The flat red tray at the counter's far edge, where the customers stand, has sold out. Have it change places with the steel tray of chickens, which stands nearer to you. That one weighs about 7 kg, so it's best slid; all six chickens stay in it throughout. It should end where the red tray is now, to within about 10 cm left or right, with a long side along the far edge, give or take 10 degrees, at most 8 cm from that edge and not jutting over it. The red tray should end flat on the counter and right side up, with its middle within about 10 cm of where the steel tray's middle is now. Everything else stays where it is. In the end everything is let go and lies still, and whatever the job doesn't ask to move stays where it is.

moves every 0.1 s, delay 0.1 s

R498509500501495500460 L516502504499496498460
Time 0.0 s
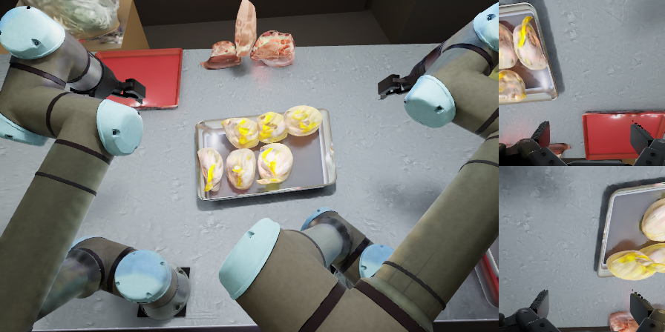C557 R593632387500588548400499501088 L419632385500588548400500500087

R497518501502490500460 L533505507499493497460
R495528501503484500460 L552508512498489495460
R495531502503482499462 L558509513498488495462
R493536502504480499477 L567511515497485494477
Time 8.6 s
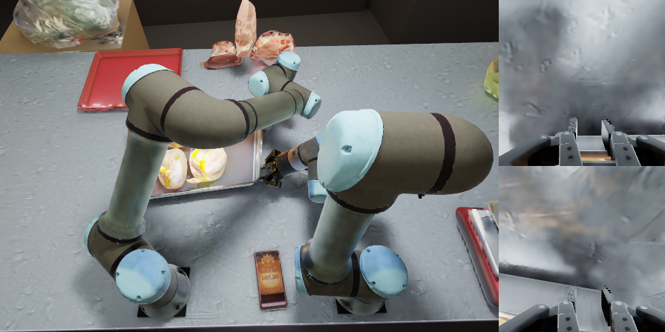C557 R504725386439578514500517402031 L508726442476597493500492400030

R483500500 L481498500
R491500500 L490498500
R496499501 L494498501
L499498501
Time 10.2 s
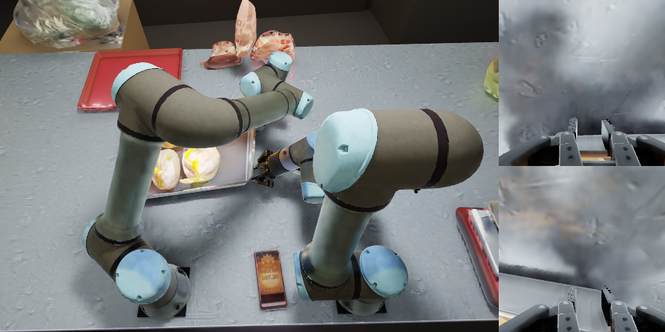C557 R500725386439578514500517402031 L503726442476597493501493400030

R509501524500503500500 L514498532505482510493
R506501528 L511500533504477512500
R503501532 L502499531503472511500
R503501531 L496500526503471510500
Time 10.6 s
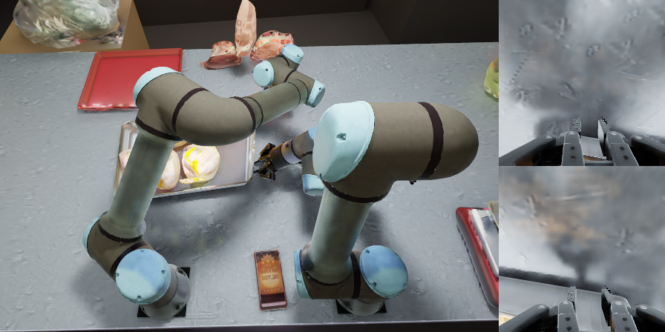C557 R502725396439578516497518402031 L507725454464593490528500404022

R502501526 L493501518502474508500
R502501522 L496501515501478507500
R499501512 L496502506500488504500
R496502506 L495501500500495501500
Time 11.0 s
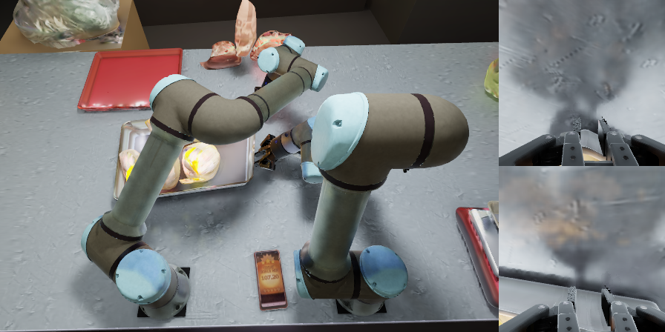C557 R503725404439578516497518402031 L504724460461590481554506416022

R494502500 L495502495
R494501500 L496499497
R495501499 L496499498
R495501499 L495499498
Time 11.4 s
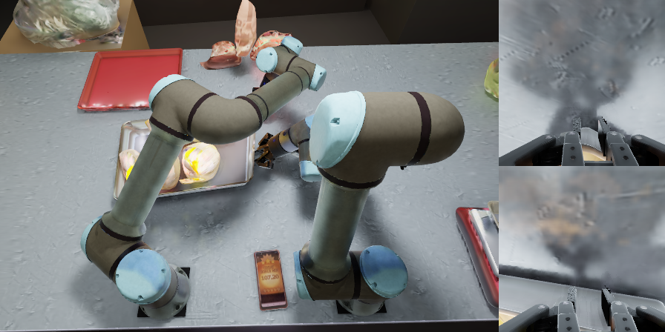C557 R501725404439578516497518402031 L503725459461590480554505416022

R493501498 L493499497
R492500497 L493499497
R489500496 L490499496
R487500496 L488499496
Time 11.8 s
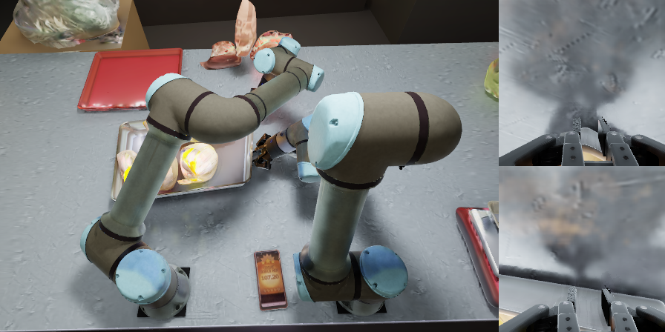C557 R498725404439578516497518402031 L500725458461590480554505416022

R482501494 L483499494
R480501494500501500500 L481499494
R476501492 L477498493500501500500
R475500492 L476499493
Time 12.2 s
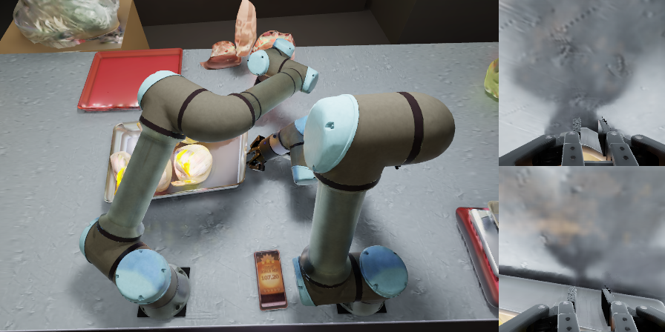C557 R492725401439578516496518402031 L494725456461590480554505416022

R473500491 L474499491
R474500492 L475499492
R473500492500501500500 L475499491
R473500492 L475499492500501500500
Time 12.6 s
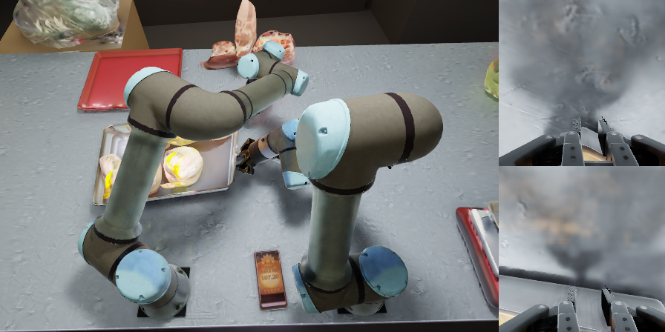C557 R482725398439578516496517402031 L485725452461590481553505416022

R473500492 L474499492
R473500492 L474499493
R473501493 L474499492
R473501492 L474499492500501501500
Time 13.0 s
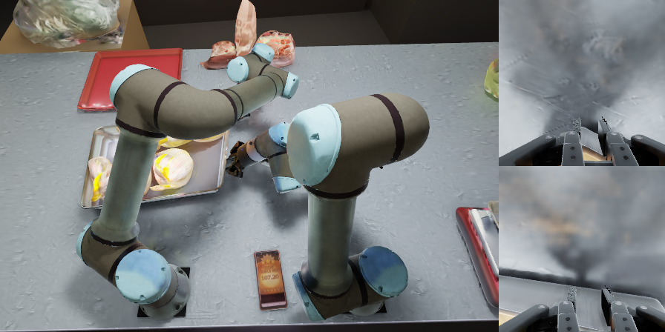C557 R473725395440578517495517402031 L476725449461590481553505415022

R473500493500501501500 L475499492
R473500492 L474499492
R473500493 L474499492
R473500492 L474499492
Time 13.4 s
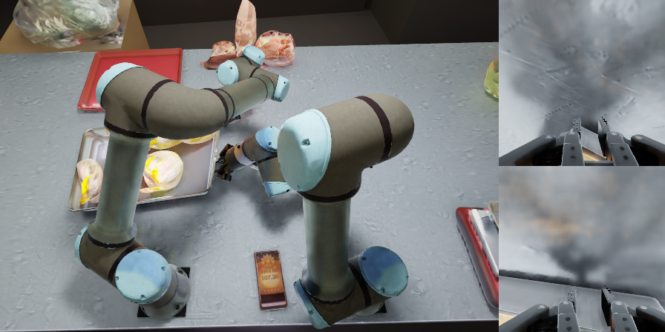C557 R463725392439577517494517402031 L467725446460590481552506415022

R473500492 L474499493500501500500
R473500492500501500500 L474499492
R473500493 L474499493
R473501493 L475499492
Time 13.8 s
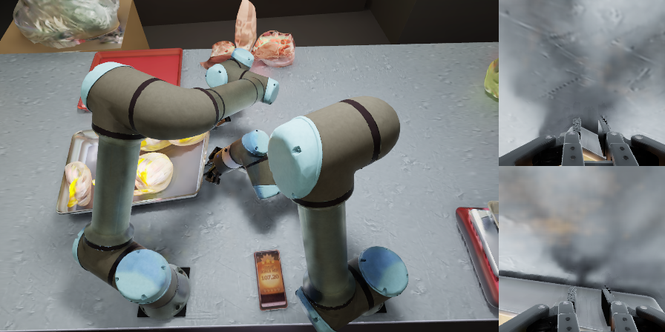C557 R454725389439578518493517402031 L458725443460590482551506414022

R473501493 L474500493
R473500492 L474500492500501500500
R473500492 L474500493
R473500492500501500500 L474499492
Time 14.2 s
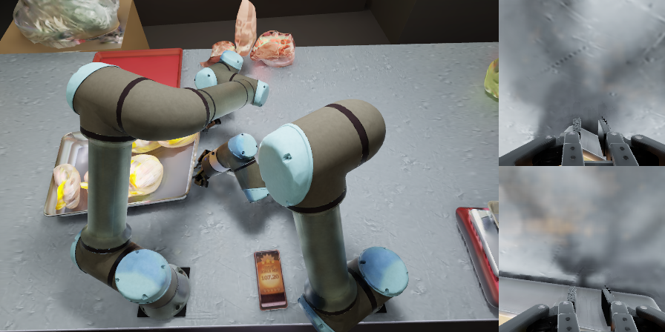C557 R444725386439578518493517402031 L448725440460590482550506414022

R477500494 L478499494
R481500495 L482499494
R487501497 L487499497
R489501497 L490500497
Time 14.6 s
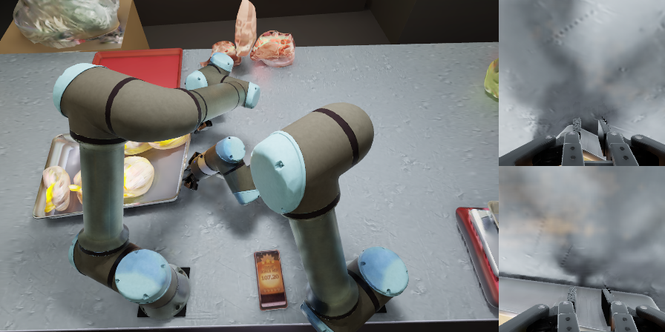C557 R438725384440578518492517402031 L442725438460590482550506414022

R494500498 L495500499
R497500499 L498500499
hold
hold
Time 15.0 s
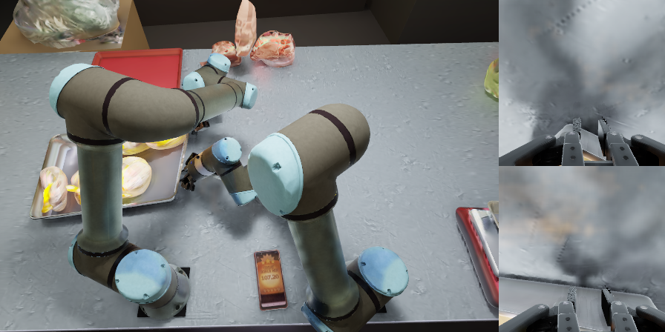C557 R436725384440578518492517402031 L440725438459590482550506414022

R508494498 L506488503
R517488497 L512477507
R530481492499502499500 L513462516501503498500
R535479488499503499500 L510457521502505497500
R538479474497506498492 L492455532506510493521
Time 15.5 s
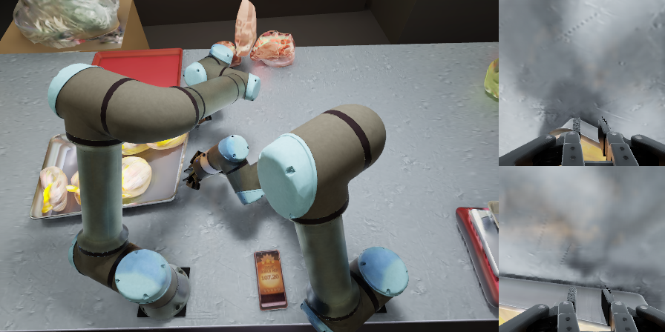C557 R444719381441578519491517402031 L444714442461591484548506412022

R538482464496509497492 L476456540509513490521
R534487453494512495493 L457462544510516487519
R531490450494513495500 L452467541509516487506
R529492447493513495500 L442478535508515488500
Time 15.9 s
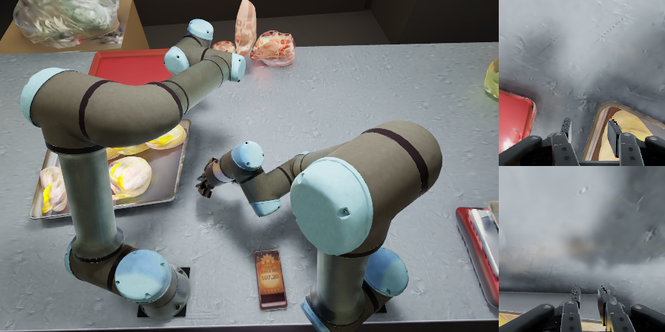C557 R458714367447582521479511403023 L431700456472596501533510406043

R529492447493513495500 L438485530507514489500
R529492447493513495500 L432495523505513491500
R529492447494513495500 L432501518503512491500
R529492447494513495500 L430507515502511492500
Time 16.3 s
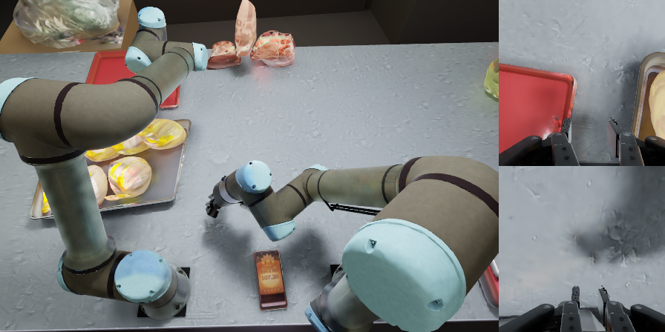C557 R467711351455587522465506406023 L410696464484598512519515403043

R529492447494513495500 L430508514502510492500
R527493452494512495500 L431514513502509493500
R525493456494511496500 L434520512502509493500
R520495464495509497500 L444530509501506495500
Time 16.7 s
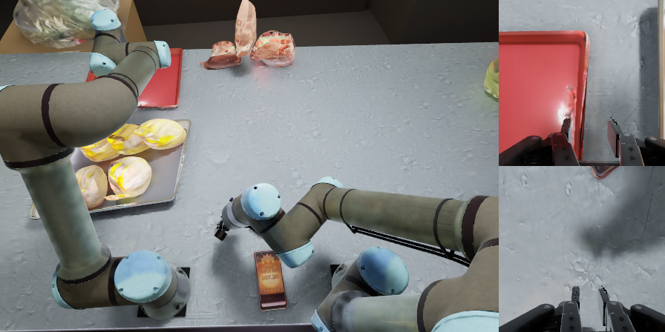C557 R479707331465591522450502414023 L381700468496599516507517402043

R517496469496508497500 L453535507501504497500
R510499483498504498500 L467536504
R505500493 L474532503
L488520502
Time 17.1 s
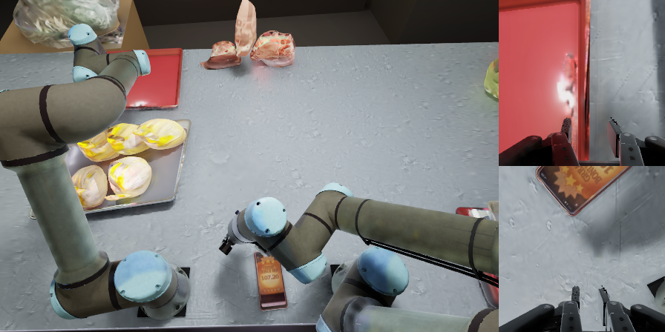C557 R483706323469593521444500417023 L368710470499598517504517402043

L495510501
L501502501
L501502501
L501502501
hold
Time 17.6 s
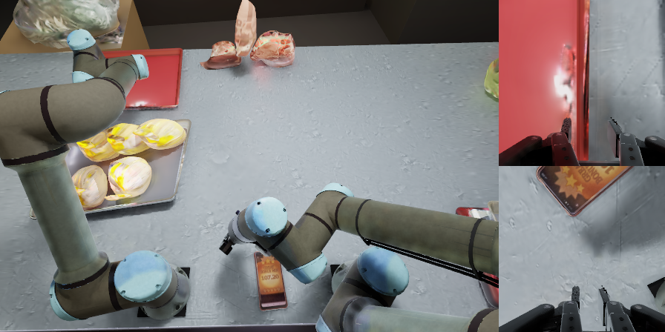C557 R484706323469593521444500417023 L365714470499598517504517402043

hold
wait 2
L501513504503500500500
L502525508506500500500
L503536509507500500500
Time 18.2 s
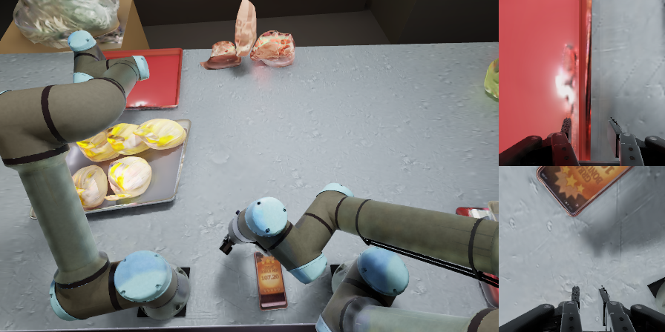C557 R484706323469593521444500417023 L366718471499598521504521402043

L502535509507500500500
L501529506506500500500
L501522505505500500500
L500511501502500500460
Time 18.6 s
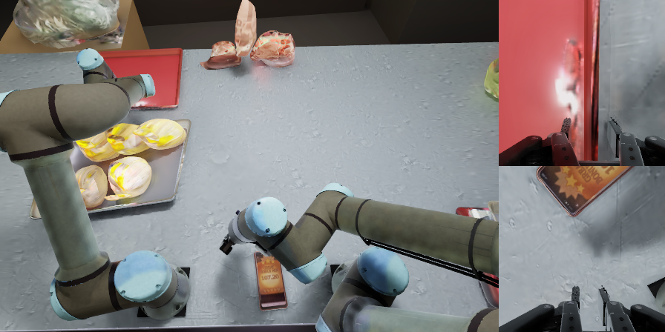C557 R484706323469593521444500417023 L366728475499596529504529404043

L500505500500500500460
L500501498499500500460
L499500499500500500475
L499500500500500500491
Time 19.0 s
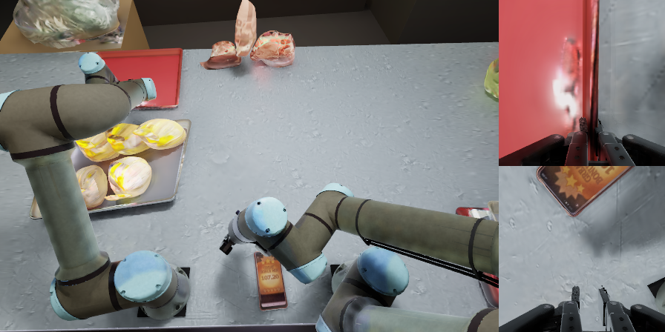C557 R484706323469593521444500417023 L366729475499596529504529404005

L499500500500500500495
L500501499500500500495
L500501499500500500495
hold
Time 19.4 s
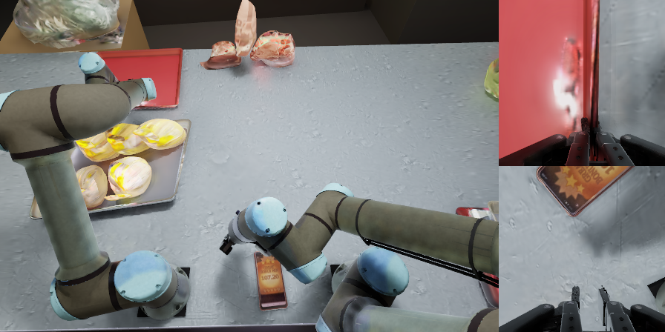C557 R484706323469593521444500417023 L366729475499596530504530405005

hold
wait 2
L500488500503500500495
L500476500507500500495
L499462501512500500495
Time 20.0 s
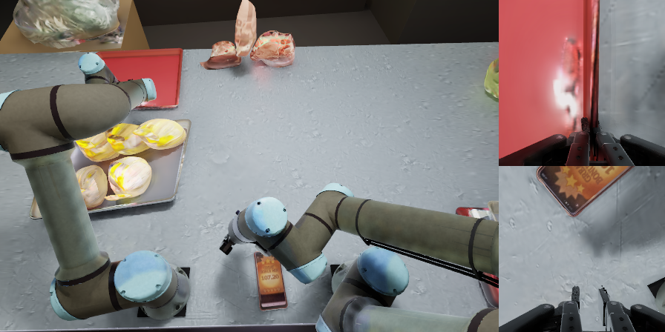C557 R484706323469593521444500417023 L366727474499595532504532405004

L499458502514500500495
L499470502510500500495
L500485502505500500495
L500496501
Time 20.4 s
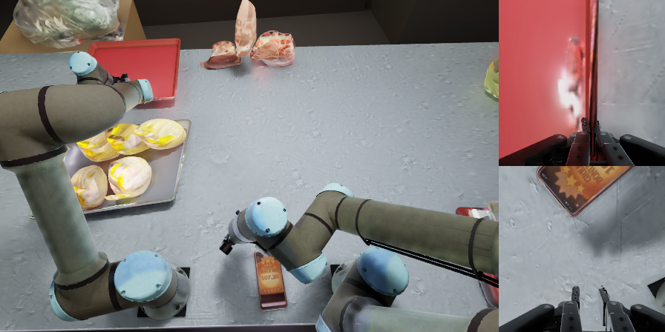C557 R484706323469593521444500417023 L366717475498590543504543410004

L500497501
L500497501
L500496501
L500497501
L500498501
hold
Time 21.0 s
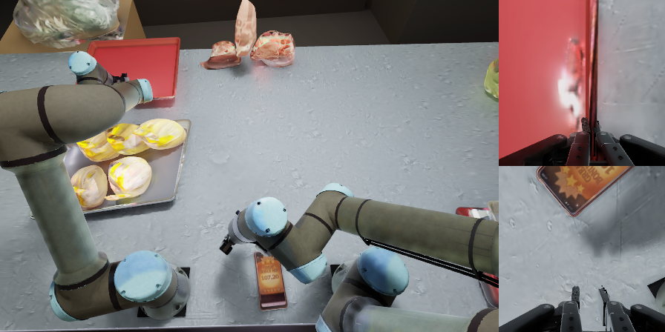C557 R484706323469593521444500417023 L366716475498590544504544410004

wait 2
L501482495
L502463490
L503441484
L503435482
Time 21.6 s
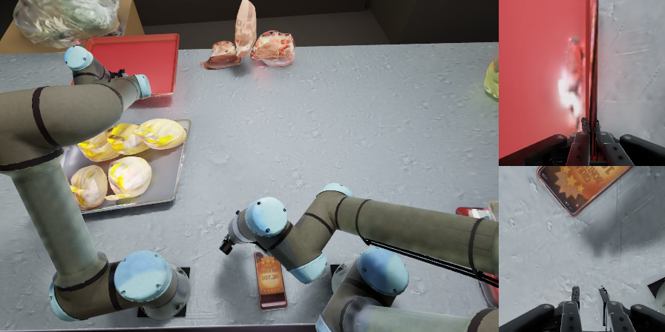C557 R484706323469593521444500417023 L367708473498590544504544410004

L504429474500502500495
L505428469
L507432456500505500495
L508439448500506500495
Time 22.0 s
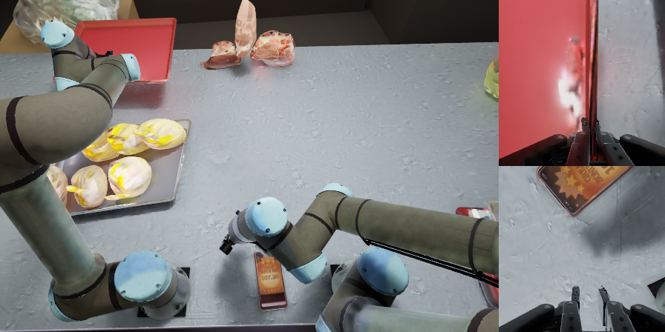C557 R484706323469593521444500417023 L369679461500590544502544410004

L509452436500508500495
L510461431500509500495
L512475424499511500495
L513481422500513500495
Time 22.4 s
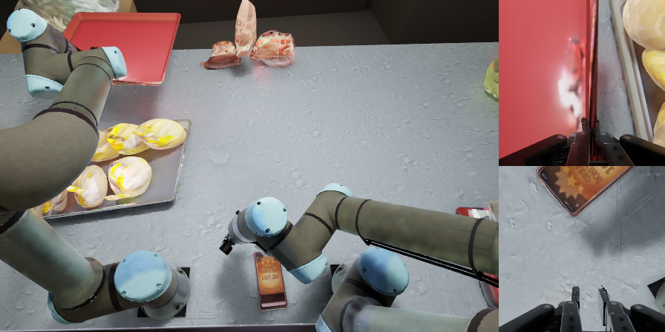C557 R484706323469593521444500417023 L373665440504590544493544410004

L517487422500520500495
L521487425500526500495
L526491439500532500495
L527494451500534500495
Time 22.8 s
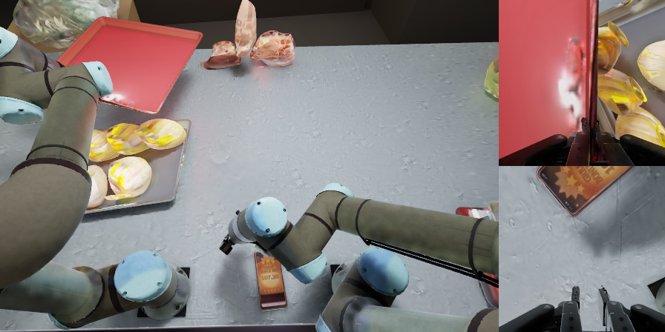C557 R484706323469593521444500417023 L382659410517590540465544417004

L527498467500536500495
L526499475500535500495
L529499484500535500495
L533500486500535500495
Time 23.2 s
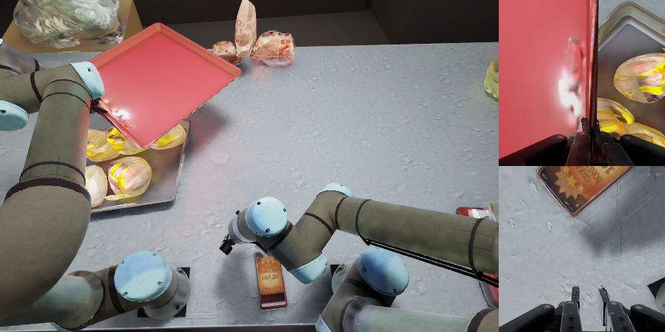C557 R484706323469593521444500417023 L392658400533590529433544441004

L547502491500536500495
L558505494500535500495
L572507500499529500495
L578508505499523500495
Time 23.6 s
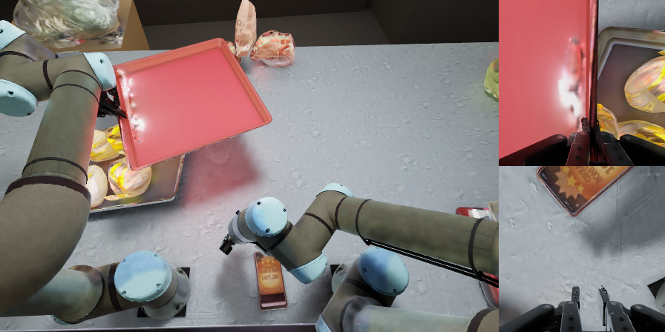C557 R484706323469593521444500417023 L411659398542590513414544475004

L582509509499516500495
L580510512500512500495
L578517513500508500495
L576525514500507500495
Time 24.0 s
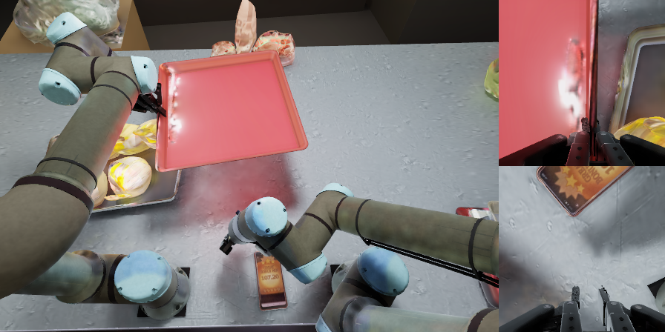C557 R484706323469593521444500417023 L441663404544590506411544490004

L569540512499506500495
L562550511499506500495
L548565508499505500495
L538571506500504500495
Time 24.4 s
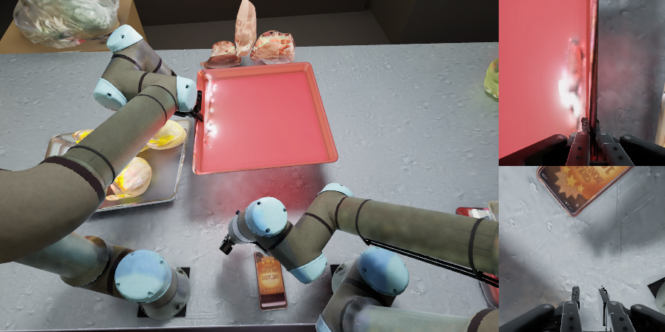C557 R484706323469593521444500417023 L462676408544590503410544495004

L523579503
L516581502
L507577501
L505570500
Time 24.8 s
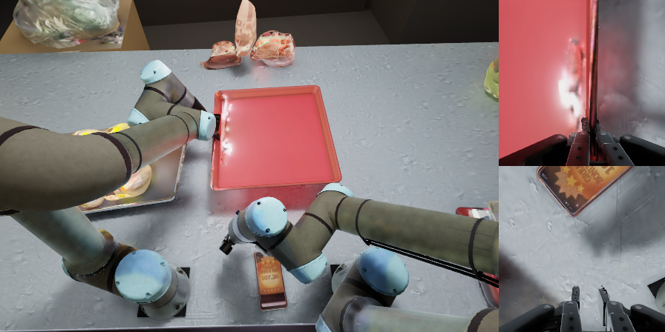C557 R484706323469593521444500417023 L471707410544590502410544498004

L502556500
L502547500
L501532500499500503495
L500525499499500507495
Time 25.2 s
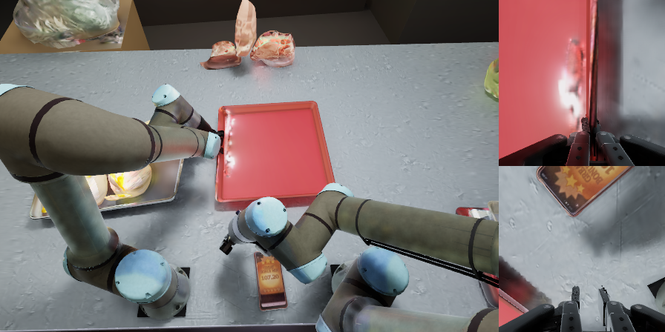C557 R484706323469593521444500417023 L471725411544590502410544498004

L500515498499500511495
L499511499500500513495
L500505499500500509531
L500502500500500504530
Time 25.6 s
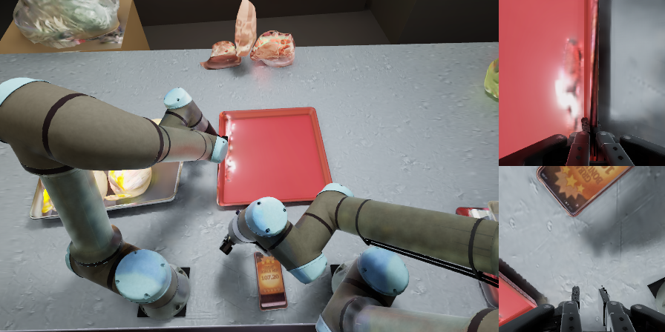C557 R484706323469593521444500417023 L471728411533595501405533497005

L500500499499500500530
L500500500499500500517
L499501500500500500505
hold
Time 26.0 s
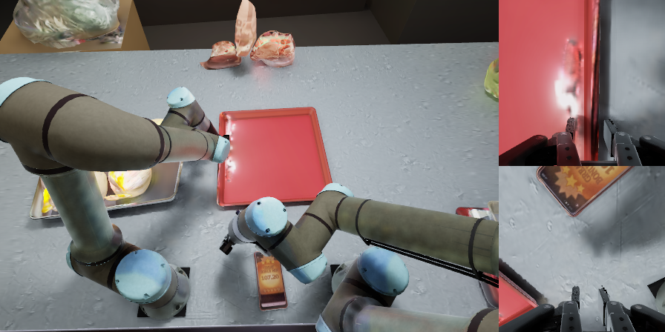C557 R484706323469593521444500417023 L471728411531595501405531497035

hold
L499502499
hold
hold
